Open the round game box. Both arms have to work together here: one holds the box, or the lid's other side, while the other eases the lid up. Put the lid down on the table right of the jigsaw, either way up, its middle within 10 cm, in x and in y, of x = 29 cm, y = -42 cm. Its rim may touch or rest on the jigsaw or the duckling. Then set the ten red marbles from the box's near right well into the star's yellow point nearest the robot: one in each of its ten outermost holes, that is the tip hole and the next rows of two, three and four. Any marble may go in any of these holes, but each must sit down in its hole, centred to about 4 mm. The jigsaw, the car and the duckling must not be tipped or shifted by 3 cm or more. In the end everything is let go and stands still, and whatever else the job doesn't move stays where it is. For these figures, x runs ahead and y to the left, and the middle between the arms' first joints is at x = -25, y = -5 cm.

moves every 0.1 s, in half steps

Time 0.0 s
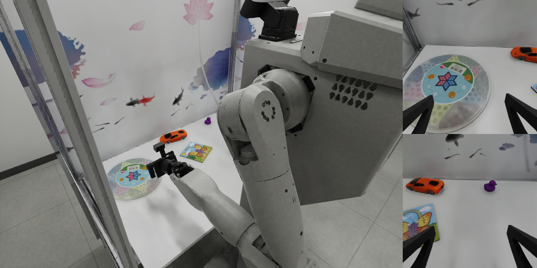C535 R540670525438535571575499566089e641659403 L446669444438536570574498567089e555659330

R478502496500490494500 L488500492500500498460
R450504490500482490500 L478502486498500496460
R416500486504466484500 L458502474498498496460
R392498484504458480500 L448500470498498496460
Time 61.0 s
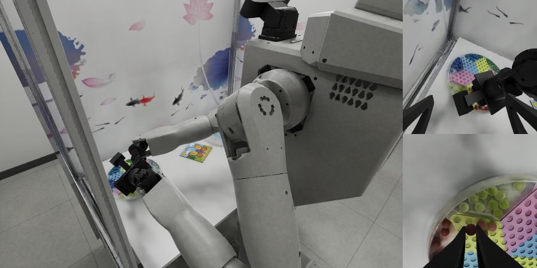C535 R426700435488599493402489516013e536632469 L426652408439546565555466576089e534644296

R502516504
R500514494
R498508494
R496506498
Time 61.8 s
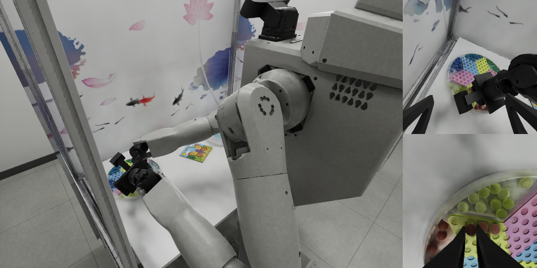C535 R426703436488599493402489517015e536632468 L426652408439546565555466576089e534644296

hold
hold
hold
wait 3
R502500504e498492512
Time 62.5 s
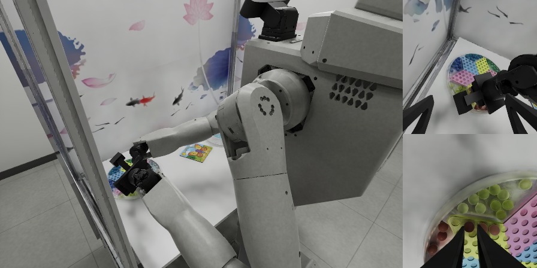C535 R426703435487599493402489517016e536632468 L426652408439546565555466576089e534644296

R506500510500502498500e500492516
R504494510
R498488512
R498484508
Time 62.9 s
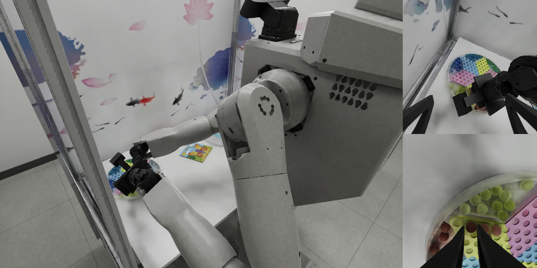C535 R426703435488599494402489517016e536631470 L426652408439546565555466576089e534644296

R498482504
R508482510502502500493
R516482516502504500493
R534486528504506500500
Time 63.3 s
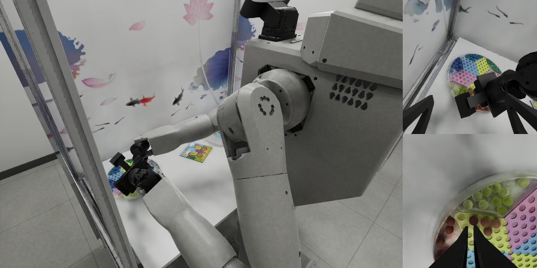C535 R428699435488599494402489518007e536631472 L426652408439546565555466576089e534644296

R546492540508508498500
R552498546508508498500
R552502546508508498500
R542510534506506498500
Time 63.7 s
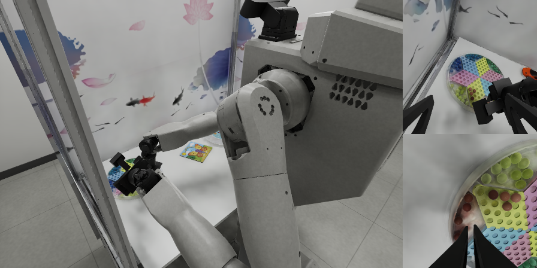C535 R438698443488599499404489524007e544633481 L426652408439546565555466576089e534644296

R530516524506504498500
R514520510
R504522498
R500522488
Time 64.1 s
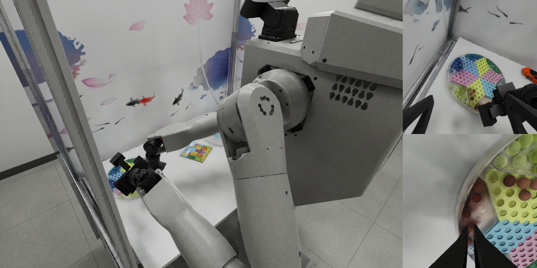C535 R441701446489599502404489526007e547634484 L426652408439546565555466576089e534644296

R498522490
R500518498
R500516502
R500512502
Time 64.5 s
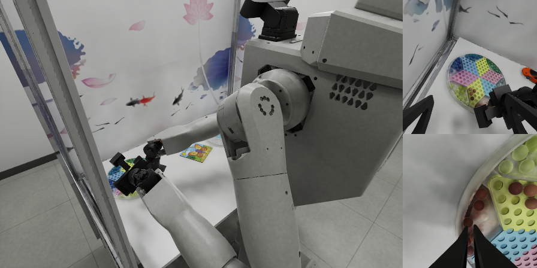C535 R441704445489599502404489526007e547635482 L426652408439546565555466576089e534644296

R500510500
R500504498e504508492
Re504508492
R502504498
